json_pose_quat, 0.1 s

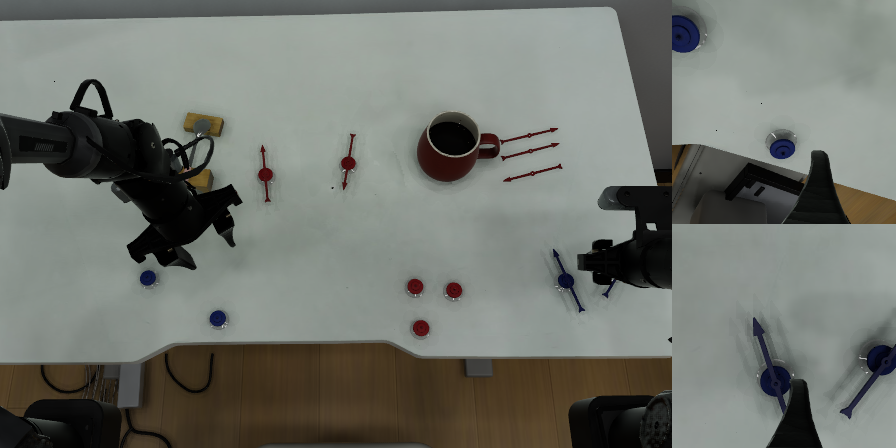R 230 -362 83, 31 1 -95, -2 -100 -2, 51. L 251 172 102, -13 -21 -97, 49 -87 12, 51. Camera -1 5 855, 35 0 -94, -2 -100 -1
{"right": {"position": [0.230, -0.362, 0.083], "rotation": [0.007, -0.988, 0.010, -0.155], "gripper": 0.051}, "left": {"position": [0.251, 0.172, 0.102], "rotation": [0.086, 0.961, 0.245, -0.091], "gripper": 0.051}}

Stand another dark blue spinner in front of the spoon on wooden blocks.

{"right": {"position": [0.219, -0.351, 0.087], "rotation": [0.010, -0.982, -0.054, -0.179], "gripper": 0.052}, "left": {"position": [0.253, 0.177, 0.108], "rotation": [0.098, 0.946, 0.289, -0.112], "gripper": 0.052}}
